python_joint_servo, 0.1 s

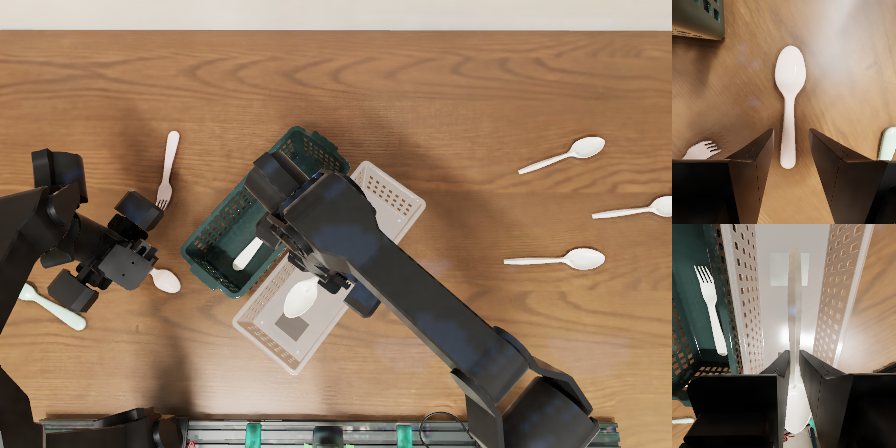R joints 45 112 98 -76 -5 81, 252 18 134, -6 6 -100, -58 -81 -1, 7. L joints 17 97 62 -55 0 139, 275 337 57, -1 0 -100, -85 53 1, 32. Camera 150 -6 753, 27 1 -96, 2 -100 0
right.servo_j([0.783, 1.955, 1.708, -1.325, -0.080, 1.406])
right.gripper.move(0.007)
left.servo_j([0.294, 1.697, 1.077, -0.955, 0.000, 2.425])
left.gripper.move(0.032)

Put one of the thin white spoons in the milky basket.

right.servo_j([0.773, 1.940, 1.659, -1.292, -0.078, 1.398])
right.gripper.move(0.000)
left.servo_j([0.301, 1.714, 1.063, -0.921, 0.000, 2.444])
